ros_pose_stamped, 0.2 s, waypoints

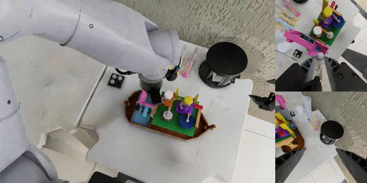R 498 -303 288, 45 42 -79, 81 -56 16, 82. L 341 61 301, 0 -1 -100, -85 -53 0, 22. Camera 100 12 897, 37 13 -92, 34 -94 0
right_pose: {position: {x: 0.4981, y: -0.3030, z: 0.2878}, orientation: {x: -0.826, y: -0.460, z: -0.317, w: 0.080}}
right_gripper: {position: 0.0822}
left_pose: {position: {x: 0.3406, y: 0.0608, z: 0.3014}, orientation: {x: 0.876, y: -0.483, z: 0.002, w: 0.002}}
left_gripper: {position: 0.0215}

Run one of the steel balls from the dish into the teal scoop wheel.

right_pose: {position: {x: 0.4981, y: -0.3030, z: 0.2878}, orientation: {x: -0.825, y: -0.459, z: -0.318, w: 0.079}}
right_gripper: {position: 0.0823}
left_pose: {position: {x: 0.3393, y: 0.0615, z: 0.2892}, orientation: {x: 0.876, y: -0.482, z: -0.001, w: 0.002}}
left_gripper: {position: 0.0000}
